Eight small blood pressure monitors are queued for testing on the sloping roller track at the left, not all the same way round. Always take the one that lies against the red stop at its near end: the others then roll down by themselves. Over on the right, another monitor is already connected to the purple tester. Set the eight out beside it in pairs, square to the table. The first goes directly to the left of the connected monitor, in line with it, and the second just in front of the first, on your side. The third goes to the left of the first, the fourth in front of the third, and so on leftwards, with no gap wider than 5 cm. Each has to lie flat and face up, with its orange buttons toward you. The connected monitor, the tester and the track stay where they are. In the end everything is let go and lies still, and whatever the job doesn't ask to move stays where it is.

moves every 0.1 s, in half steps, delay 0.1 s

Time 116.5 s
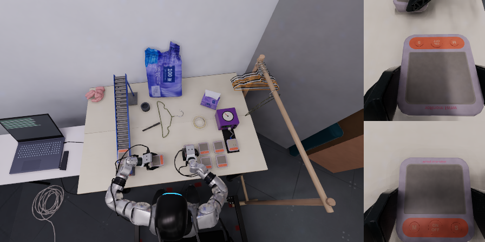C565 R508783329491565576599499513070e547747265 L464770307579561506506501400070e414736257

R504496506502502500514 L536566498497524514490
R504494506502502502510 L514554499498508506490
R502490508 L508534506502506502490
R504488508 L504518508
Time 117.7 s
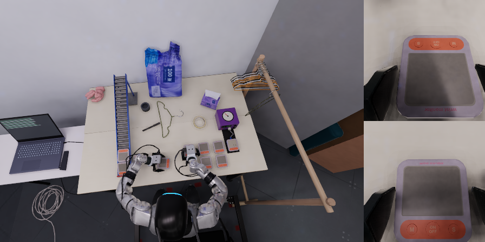C565 R509783330491565576599500512083e547747265 L468784306575566496496499400083e421742263

L502494504
L502496504
L502494504
L502496502
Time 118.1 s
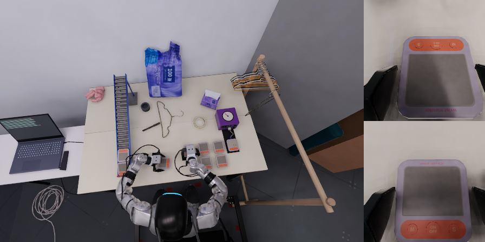C565 R508783330491564576599500512083e547747265 L468784306575566497496499400083e421741263

hold
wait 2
R500486500 L500480500
R500470500 L500462500
R494454496 L490442499500496498500
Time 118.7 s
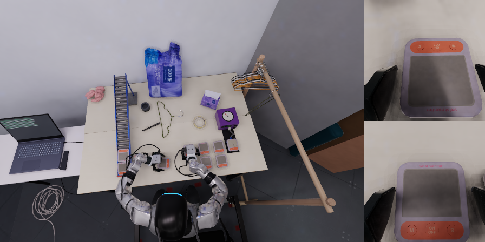C565 R509781330491564576599500512083e547746265 L468782306575567497495500400083e420740263

R485446491 L482432495498492496500
R457458474 L453438490498466496500
R434474461 L431452486498444494500
R419492454498478500500 L425460486500426494500
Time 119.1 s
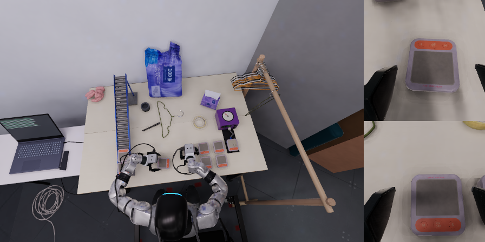C565 R504773328491564577599500511083e546744267 L461773305573568505508499400083e414734258

R419500454500458498500 L432458496506420494500
R430506458500438496500 L432460498506418494500
R438508463500426496500 L430458502510416493500
R448510465498422496500 L428458506515416489500
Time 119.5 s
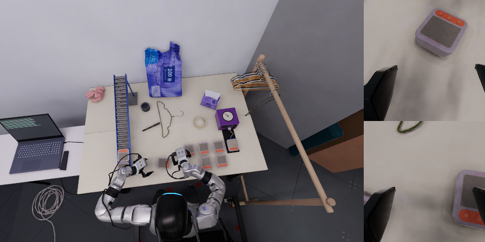C565 R490771321467563570591500542083e545743269 L444770300560568543559498420083e406726237

R444512463498422498500 L424456508523418485500
R448512463498422498500 L420456508529420486500
R452514465498424496500 L416462504530420490500
R454514466498424496500 L414470499530420494500
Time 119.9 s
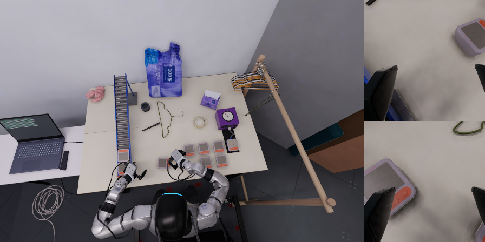C565 R480771315438563547560500580083e546737273 L431765299534555576591500458083e409727221

R454514468498424498500 L411480493528420495500
R452514469498426498500 L401490485522430497500
R446512465498426498500 L389500482514438501500
R454512470500452498500 L401504481506462504500
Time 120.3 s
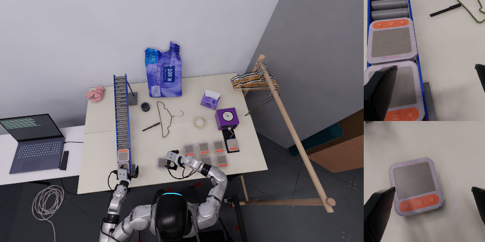C565 R471772310425564517522500597083e543732277 L418762299503542591600499497083e414733212

R467512478500476498500 L421508482500480504500e511504487
R483508489500492498500 L451506485498494504500e506500492
R492502496 L473508487496496504500
L487508489
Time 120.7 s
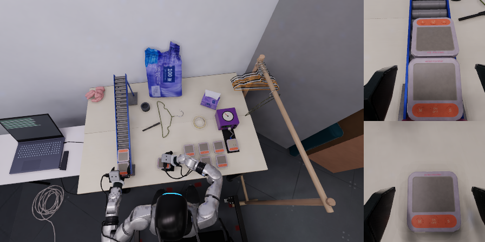C565 R466773306423564505506500600083e538732279 L406761298492539592600500508083e416734210

L491508490
L491508488
L491508488
L494506492
L496504494
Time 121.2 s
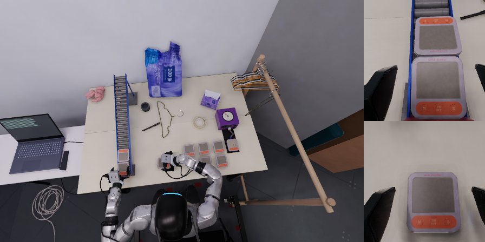C565 R465773306423564504506500600083e538732279 L406762297491540591600501509083e416734210

L498504496
L498502498
hold
hold
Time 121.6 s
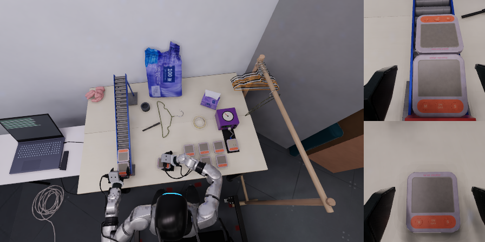C565 R465773306423564505506500600083e537732279 L406762297491540591600502509083e416734210

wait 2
R498516500 L506516500
R496532502 L512532499
R496546502 L510544505
R500552502500498500500 L507546512
R502540500 L505538510
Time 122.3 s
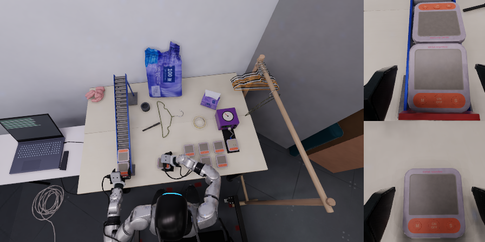C565 R464780306424564504505500600083e535735279 L406769297490541591599502510083e418737210

R502528502 L504528506
R502518498 L504516506
R500514496 L504512506
R502510496498500500475 L504506504502504500475
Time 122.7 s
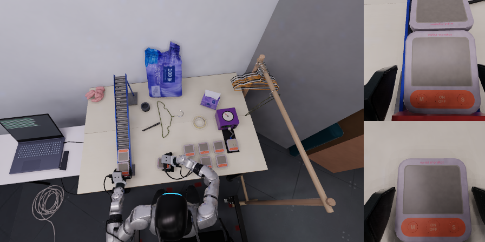C565 R465783307424565504505499600083e534737278 L406773298490541590599502510083e418740212

R500508496498500500475 L504502504502502500475
R500506496498500500486 L504500504502502500487
R500506498498500500489 L502500502500500500488
R500506498500500500489 L502500502500500500488
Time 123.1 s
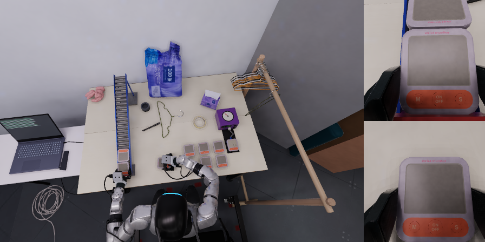C565 R465783307424564503504500600070e534737278 L407773298491541591600502509070e419740212

R502506498500502500489 L502500502500500500488
R502506498
R500506496
R500506496
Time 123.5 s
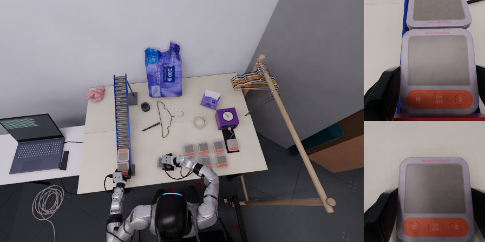C565 R465783307424564503504500600070e534737278 L407773298491541591600502509070e418740212

R500506496
R500506496
R500506496
R500488496 L502482500
R502472496 L504464498
R510446495 L504442498
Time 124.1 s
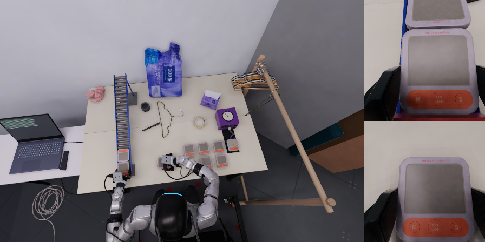C565 R465783306425566504505500600070e535736278 L407772298491543590600503509070e418739212

R514424499 L504430498
R544436496498504504490 L510440499506500498490
R570456492498506504490 L518452503506500498490
R576474492498532504490 L524468505
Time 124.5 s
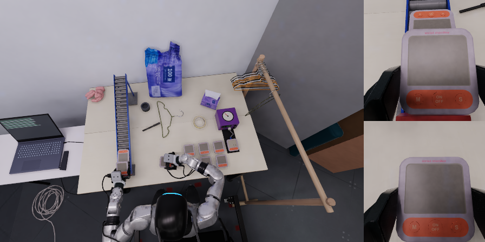C565 R472774307425566506507499600070e542732278 L408764297491542590600502509070e417735210

R568482490500556504490 L528476504
R558484491500570504490 L532484504
R556484497502574504490 L538488504
R556484499502576504490 L542492506
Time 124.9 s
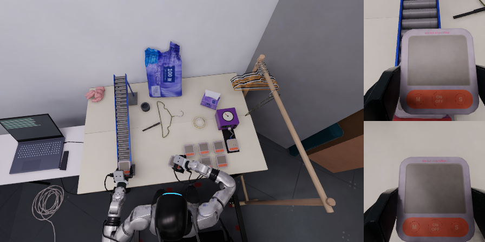C565 R487773306433565535546500589070e555733268 L414761297491542590600503509070e416735210

R560486501502578504490 L544492508
R562484503502578502490 L546496508
R564486503502580502490 L546496508
R566488502502580502490 L546498508
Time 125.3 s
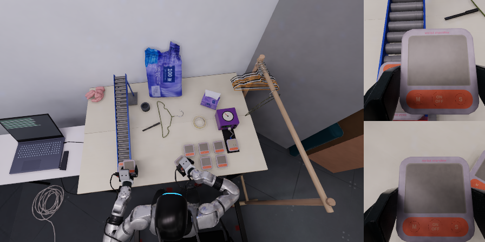C565 R498772306458565563583498556070e559738260 L421760299491541591600503509070e416737213

R566492498500580504490 L544502508
R562506499502566504490 L545504510
R556520499502552502490 L543504510
R538536502504530500490 L543506510500498498490e494514534
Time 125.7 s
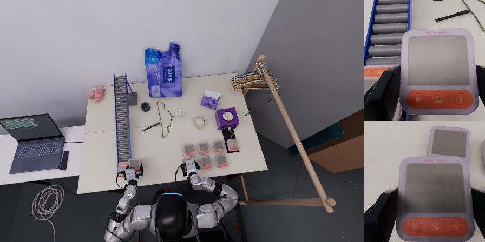C565 R509773305486565575598500518070e558744255 L429760301491541591600503509070e416740217

R518546501502514500490 L541506510e494516536
R506544500 L543508512498500496490
R500536498 L543508514496500494490
R500526496 L545512512492500496490
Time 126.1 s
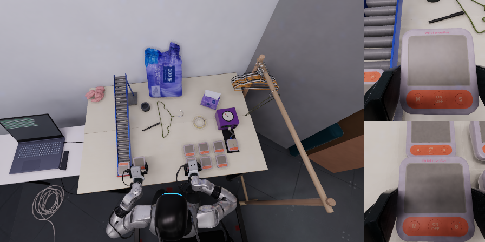C565 R511780306492564576599499511070e557747251 L435761304490541591599504510070e416744224

R500520494 L547512512492500496490
R498514494 L549514511490500497490
R498512494 L549516511490500497490
R498508496500500502514 L549518513488500497490
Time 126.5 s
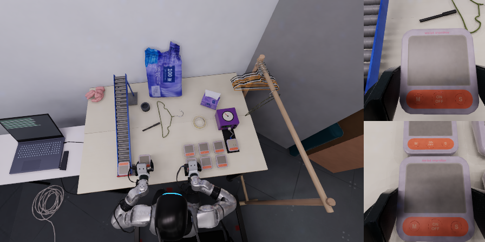C565 R511783306492564576599499511070e556748250 L442761307489543590599503510070e418749232

R498506496500500502514 L549520515488500497490
R498504494498498500510 L555520519488500497490
R498506494 L559522519486500497490
R496492496 L567522522486500497490e552520567
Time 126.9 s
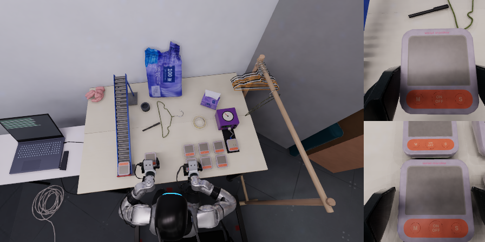C565 R511783307492564577599499511083e556748251 L452764311489549586599502512070e426755244

R498480502 L575524526484502499490
R501458514 L594528535480500497490
R507448524 L610532542476500497490
R530454542 L621540546476500497490
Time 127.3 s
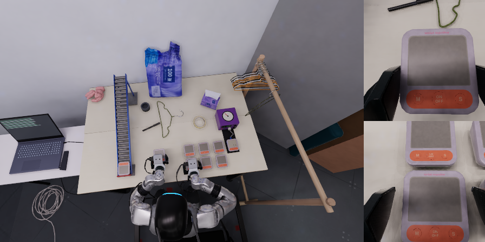C565 R511778309491564577599499512083e557746253 L465766317489556582599501512070e437757255

R553466557 L621546548478500501490
R574480570 L588552539488498503490e586490527
R578486574 L560554529e556496507
R563492557 L527542517
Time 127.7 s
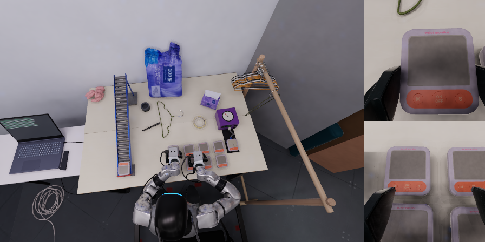C565 R520772319491564576599499513083e561739257 L483776324490566574599502512070e453756265

R546494540 L517528511
R523496521 L516512505506504498490
R515494511 L516506503504504498490
R508494506 L514500505504504498490
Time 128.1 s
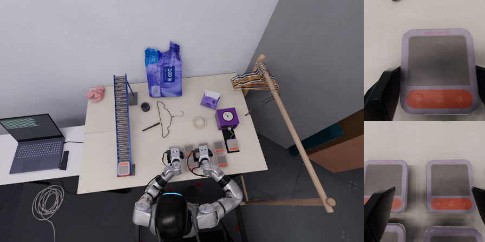C565 R526772325490565575599500512083e562735258 L484783325487567573599504513070e455757263

R508492506 L512500505
R508492506 L510494503506502498514
R508492506 L506490504506502498514
R506494504 L508490504504502498510
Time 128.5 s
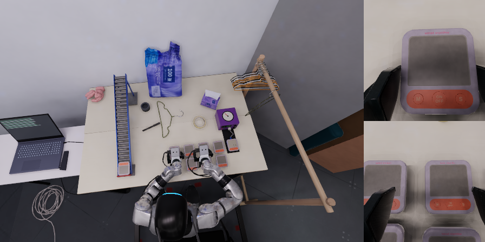C565 R527772326491565575599500512083e562735258 L484784325487567573599504514077e455757263

R504496502 L512488503504504498500
L514488501504504498500
L514488503504504498500
L514488503504504496500
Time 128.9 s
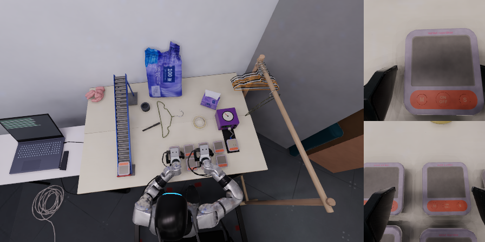C565 R528771326491565576599500512083e562735258 L483784325487566574599504514083e454757263

L512492501e510502497
L510492501e510502495
L502496502
hold
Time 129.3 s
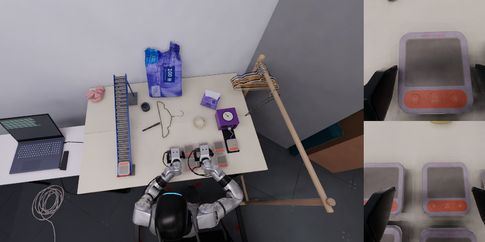C565 R528771326491565576599500512083e562735258 L485783325490566575599502512083e455757262

hold
hold
L500484500
L500468500
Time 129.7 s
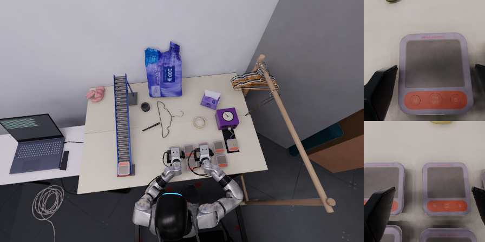C565 R528771326491565576599500512083e562735258 L485782325489565575599502512083e455757263

L494448494
L489438491
L453444475504502500500
L418454460510502501500e456522458
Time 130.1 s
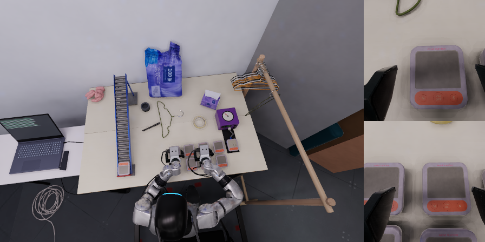C565 R528771326491565576599500512083e562735258 L481773324489565576599503513083e452758261

L389464444518504501500e426530428
L379464440524506501500
L371462439528506500500
L379462438528508499500
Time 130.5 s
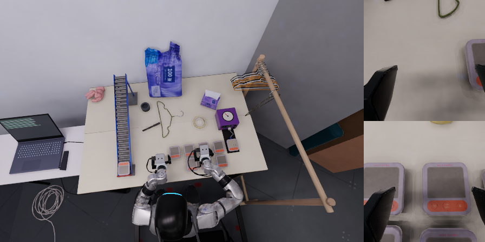C565 R528771326491565576599500512083e562735258 L457769312487556582599505512083e438759245

L379460442530506496500
L371456449532502500500
L364454457528502500500
L356454466524502501500
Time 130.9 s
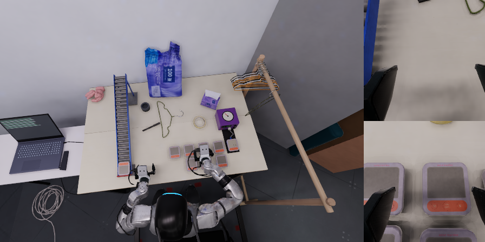C565 R528771326491565576599500512083e562735258 L435767299491548587600502509083e422748222

L353462480518500503500
L353472488514498503500
L383482492508498506500
L411488491504498504500
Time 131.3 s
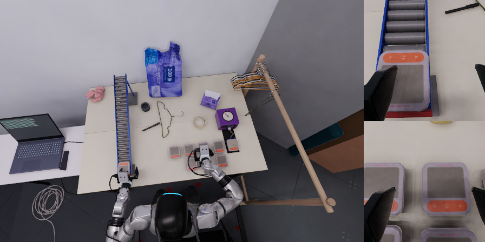C565 R528771326491565576599500512083e562735258 L416764296493542591600500508083e419738209

L450492495
L470496494
L484498495
L486496495
